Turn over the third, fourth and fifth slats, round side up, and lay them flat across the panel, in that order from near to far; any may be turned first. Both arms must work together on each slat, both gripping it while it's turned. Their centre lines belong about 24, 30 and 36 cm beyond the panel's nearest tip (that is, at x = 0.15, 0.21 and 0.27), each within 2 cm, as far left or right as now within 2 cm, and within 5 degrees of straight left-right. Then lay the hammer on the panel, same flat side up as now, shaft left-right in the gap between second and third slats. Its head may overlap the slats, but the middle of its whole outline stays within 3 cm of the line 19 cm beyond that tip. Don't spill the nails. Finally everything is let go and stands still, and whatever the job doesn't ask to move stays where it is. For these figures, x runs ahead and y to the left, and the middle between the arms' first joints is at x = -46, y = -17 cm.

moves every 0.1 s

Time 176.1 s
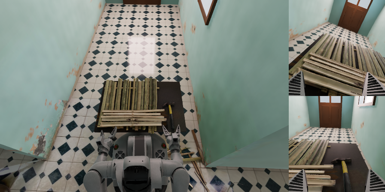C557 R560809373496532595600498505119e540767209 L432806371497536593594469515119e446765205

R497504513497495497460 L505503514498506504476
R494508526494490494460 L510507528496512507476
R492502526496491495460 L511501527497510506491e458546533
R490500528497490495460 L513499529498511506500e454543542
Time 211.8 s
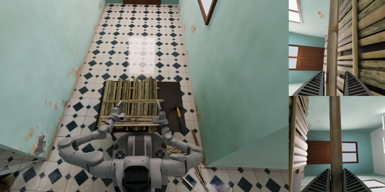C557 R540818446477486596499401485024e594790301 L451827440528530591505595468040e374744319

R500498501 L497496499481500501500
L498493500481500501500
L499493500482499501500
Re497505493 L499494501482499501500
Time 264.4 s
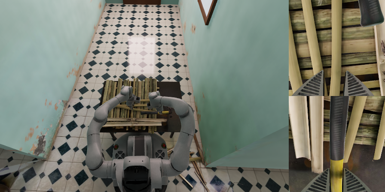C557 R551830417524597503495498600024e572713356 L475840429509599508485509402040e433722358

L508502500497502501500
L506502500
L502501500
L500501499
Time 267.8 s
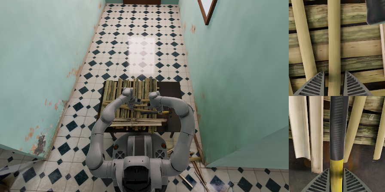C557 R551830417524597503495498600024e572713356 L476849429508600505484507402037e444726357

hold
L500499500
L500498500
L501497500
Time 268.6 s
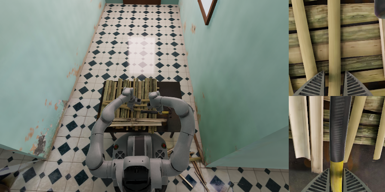C557 R551830417524597503495498600024e572713356 L476849429508600506483507402037e444726357

hold
hold
hold
hold
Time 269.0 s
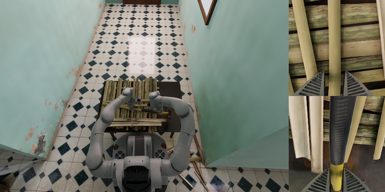C557 R551830417524597503495498600024e572713356 L476849429508600506483507402037e444726357

hold
hold
hold
hold
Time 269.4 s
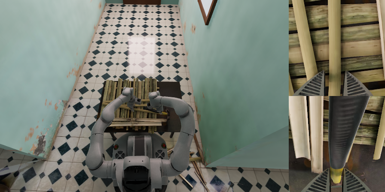C557 R551830417524597503495498600024e572713356 L476849429508600506484507402037e444726357

hold
hold
hold
hold
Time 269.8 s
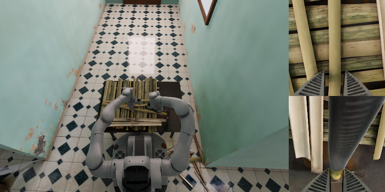C557 R551830417524597503495498600024e572713356 L476849429508600506484507402037e444726357

hold
R504497500 L500500500500500500494
R508495500 L500499500500500500494
R510488500 L500499500500500500493
R509484499
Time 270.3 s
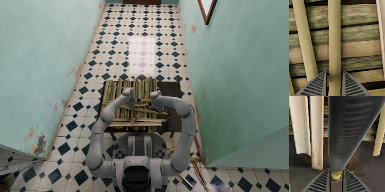C557 R553827417524597503495498600024e574711355 L476849429508600506484507402028e444726357

R506488500
R505490500
R505490500 Le506498499
R504490500 Le507498499
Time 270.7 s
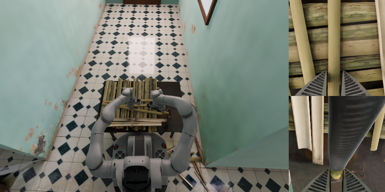C557 R555823418524597503495498600024e575709354 L475849428508600505484506401027e445725357

R503491500 L503496504
R503494499 L503498503
R503494500 L502500502500501500487
R503494499 L501501500500501500487
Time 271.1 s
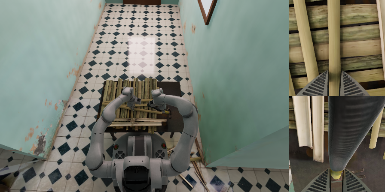C557 R556821418524597503495498600024e576707353 L476848429508600505484507402022e446725357

R503493500 L501501499500500500492
R503494500 L499501499500500500492
R502496500 L499501499500500500492
R502498499
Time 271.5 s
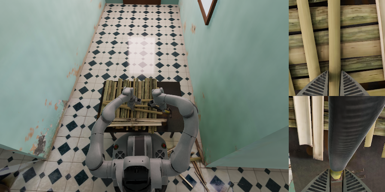C557 R557820418524597503495498600024e577706353 L476848429508599506483507402022e445724357

R501499499 Le505500499
Le506500499
hold
hold
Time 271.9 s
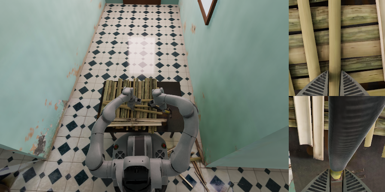C557 R557820418524597503495498600024e577706353 L476848429509599506483507402022e446724357

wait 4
L499500500
L499498500
L499497500
L499496500
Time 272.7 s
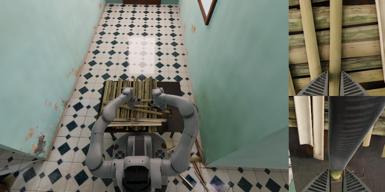C557 R557819418524597503495498600024e577706353 L476848429508599506483507402021e446723357

L499495500
L499494500
L499494500
L498495500
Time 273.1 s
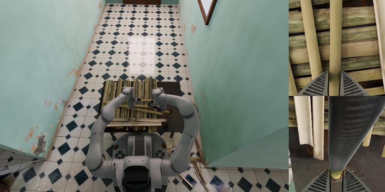C557 R557819418524597503495498600024e577706353 L477846429508599506483507402021e446722357

L498497500
L498498500e505498499
Le506499499
L503496503
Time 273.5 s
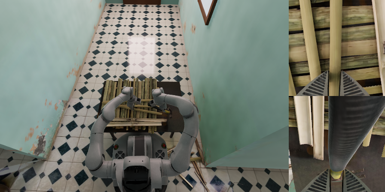C557 R557819418524597503495498600024e577706353 L476846428508600505483506402021e446721357

L502497503
hold
hold
hold
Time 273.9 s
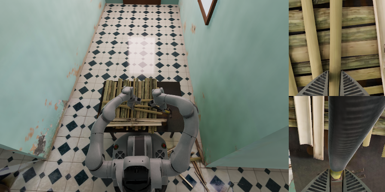C557 R557819418524597503495498600024e577706353 L476845429508600505483507402021e447721357

hold
hold
hold
hold
L500500499500498500490
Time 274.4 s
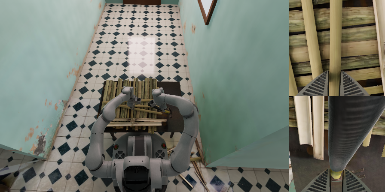C557 R557819418524597503495498600024e577706353 L476845429508599505484507402021e447721357

L501500497500496500490
L500501495500494500490
L501500494500492500490
L501500494500491500490
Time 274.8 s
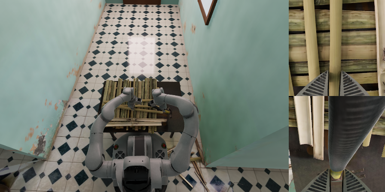C557 R557819418524597503495498600024e577706353 L478846427508599506490507401021e445719357

L501500494500491500490
L500500496500494500490
L499501496500495500490
L500502496500494500490
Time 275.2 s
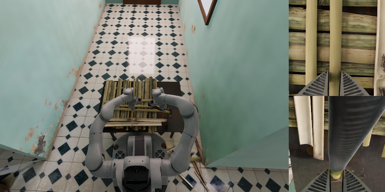C557 R557819418524597503495498600024e577706353 L479846425508599507500507400021e444718357

L500502496500495500490
L500503497500496500490
L500504497500496500490
L499504497500497500490
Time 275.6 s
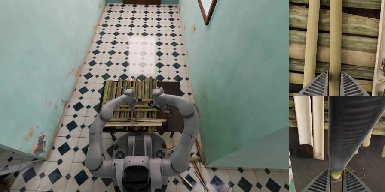C557 R557819418524597503495498600024e577706353 L480846425508599508505507400021e444717357

L499503496
L499502498
hold
hold
hold
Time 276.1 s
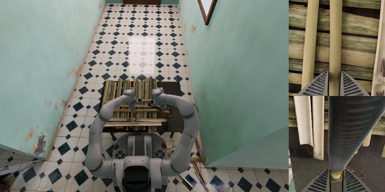C557 R557819418524597503495498600024e577706353 L480847425508599508506507400021e443717357

hold
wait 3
L500501500
L500502500
L500502500
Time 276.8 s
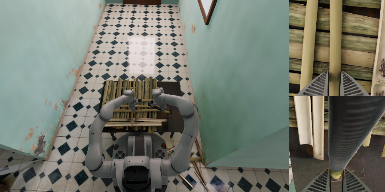C557 R557819418524597503495498600024e577706353 L480848424508599507506507400021e443718357

L500502500
L500502501
L500503500
L500503500
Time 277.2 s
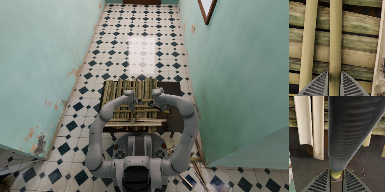C557 R557819418524597503495498600024e577706353 L479849424508599508507507400021e443718357

L501503500
L501503500
L500500500
hold
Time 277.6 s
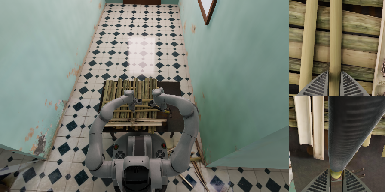C557 R557819418524597503495498600024e577706353 L479849424508599508507507400021e443719357

hold
hold
L500500500500500500514
L500500500500500500513
L500500500500500500509
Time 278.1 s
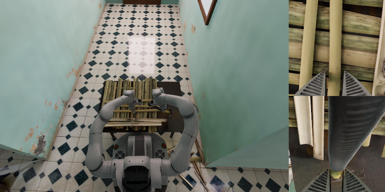C557 R557819418524597503495498600024e577706353 L479849424508599508507507400032e443719357

hold
hold
hold
L500496500
L500492500
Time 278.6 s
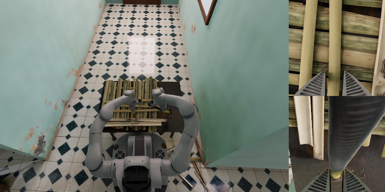C557 R557819418524597503495498600024e577706353 L480848424508599508507507400032e443718357

L497482501
L495474500
L485465502503500500500
L475460502506500500500
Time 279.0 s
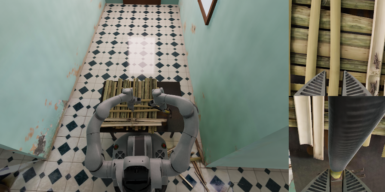C557 R557819418524597503495498600024e577706353 L476838424508599510506509401032e436710356

L461460504509500500500
L452463504510500499500
L454472503509500499500e440480481
L460479503509500499500e448490481
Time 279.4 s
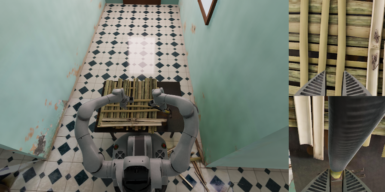C557 R557819418524597503495498600024e577706353 L460827425508597523505522403032e415698349

L462485501508499499500
L474490501505499500500
L475490502506500500500
L469490502508501500500
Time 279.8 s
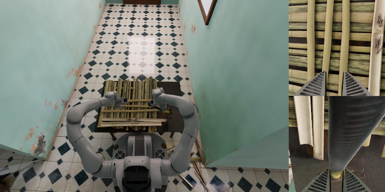C557 R557819418524597503495498600024e577706353 L450824425508595530505530405032e403696344

L464488502508500499500
L480491502505500499500
L480493502506501499500e475505483
L473494503507501499500e470508478
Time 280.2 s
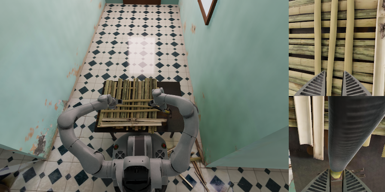C557 R557819418524597503495498600024e577706353 L437822425509591540504539408032e391696335

L470495500506500499500
L479495501505500499500
L485495502505501499500
L486496502505501499500
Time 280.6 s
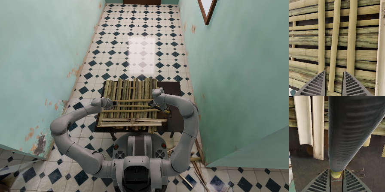C557 R557819418524597503495498600024e577706353 L428821425509588546505546411032e383699328

L488497501504501499500
L490497501
L493497501502500500500
L494498501
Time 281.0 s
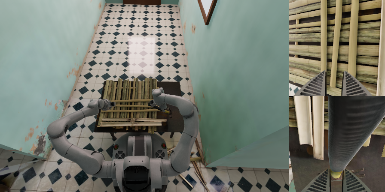C557 R557819418524597503495498600024e577706353 L424821426510587548505548413032e380700324

L494498501502501500500
L494498501e493505492
L496498500502501500500
L496501499
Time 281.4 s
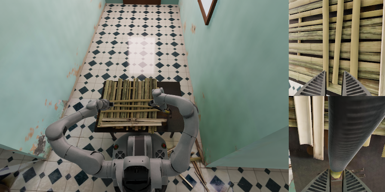C557 R557819418524597503495498600024e577706353 L421820426509586551504551414032e378701321

L497501499
hold
hold
hold
hold
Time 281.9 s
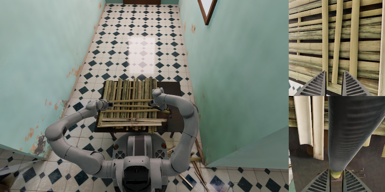C557 R557819418524597503495498600024e577706353 L421820426510586551504551414032e377702321

hold
hold
R492498499
R485497499
R472497499
